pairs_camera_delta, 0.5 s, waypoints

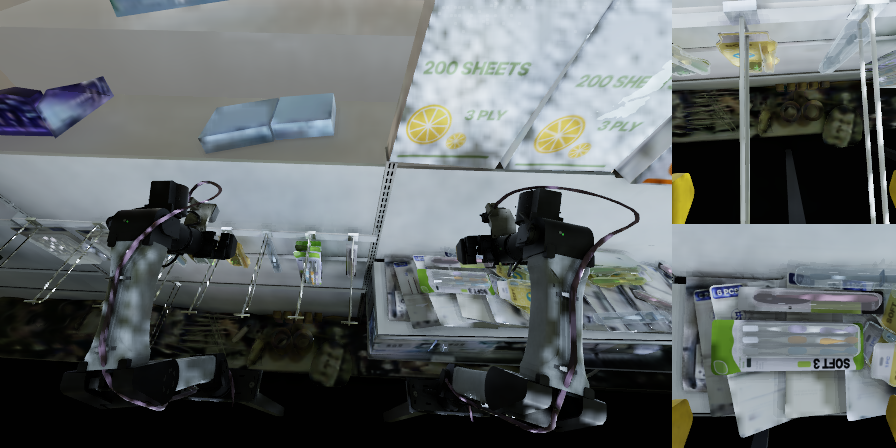R 366 70 663, 3 18 98, 100 -3 -2, 94. L -320 59 690, 5 23 97, 100 6 -6, 94. Camera 882, 1 -62 -79

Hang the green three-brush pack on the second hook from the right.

R: position x=+6 y=+11 z=+31 rotation rx=-5.6 ry=-7.5 rz=-17.9 grip=-5 | L: position x=+72 y=+55 z=-22 rotation rx=+0.5 ry=+1.6 rz=+1.5
